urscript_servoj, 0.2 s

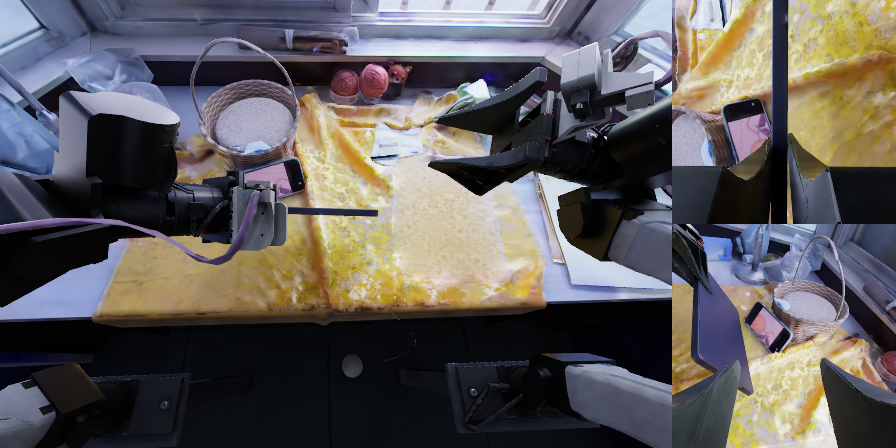R joints -1 76 35 55 -73 2, 308 -172 269, 29 95 7, 93 -30 20, 66. L joints -39 71 53 -23 21 57, 255 78 186, 32 -72 -62, -87 5 -50, 10. Camera 49 -12 549, 45 -3 -89, -3 -100 2
servoj([-0.0140, 1.3232, 0.6085, 0.9684, -1.2811, 0.0428]) # right
rq_move(61) # right
servoj([-0.6875, 1.2398, 0.9194, -0.3967, 0.3674, 0.9900]) # left
rq_move(225) # left

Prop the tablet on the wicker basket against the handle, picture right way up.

servoj([0.0365, 1.4054, 0.5764, 1.0876, -1.3096, 0.0791]) # right
rq_move(63) # right
servoj([-0.5847, 1.2115, 1.0832, -0.4984, 0.5527, 1.0696]) # left
rq_move(255) # left
